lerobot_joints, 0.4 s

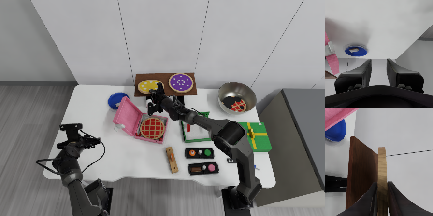R joints 41 121 -83 20 -15 -94, 465 84 211, 76 58 -30, 37 0 93, 10. L joints 34 46 -26 -29 37 43, 219 374 209, 66 14 -74, -15 99 5, 25. Camera -131 37 982, 54 -1 -84, -1 -100 0
{"right_j1.pos": 41.5, "right_j2.pos": 120.7, "right_j3.pos": -83.2, "right_j4.pos": 19.5, "right_j5.pos": -14.9, "right_j6.pos": -93.8, "right_grip.pos": 10, "left_j1.pos": 34.4, "left_j2.pos": 45.7, "left_j3.pos": -25.7, "left_j4.pos": -29.0, "left_j5.pos": 36.7, "left_j6.pos": 43.0, "left_grip.pos": 25}

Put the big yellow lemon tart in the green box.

{"right_j1.pos": 40.1, "right_j2.pos": 109.6, "right_j3.pos": -68.1, "right_j4.pos": 13.4, "right_j5.pos": -18.1, "right_j6.pos": -91.7, "right_grip.pos": 0, "left_j1.pos": 34.4, "left_j2.pos": 45.7, "left_j3.pos": -25.7, "left_j4.pos": -29.0, "left_j5.pos": 36.7, "left_j6.pos": 43.0, "left_grip.pos": 25}
